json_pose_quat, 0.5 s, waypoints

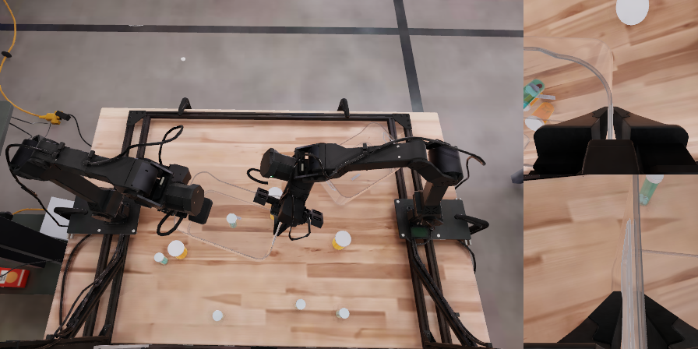R -86 -24 192, -61 35 -71, 31 93 19, 5. L -30 217 193, 13 -15 -98, 30 95 -11, 4. Camera -302 8 1034, 40 1 -92, 2 -100 0
{"right": {"position": [-0.086, -0.024, 0.192], "rotation": [0.353, -0.114, -0.917, -0.148], "gripper": 0.005}, "left": {"position": [-0.030, 0.217, 0.193], "rotation": [0.077, 0.149, 0.984, -0.067], "gripper": 0.004}}

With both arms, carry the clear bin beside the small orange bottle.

{"right": {"position": [-0.132, -0.065, 0.181], "rotation": [0.376, 0.020, -0.922, -0.091], "gripper": 0.000}, "left": {"position": [-0.147, 0.184, 0.184], "rotation": [0.085, 0.001, 0.995, -0.054], "gripper": 0.000}}
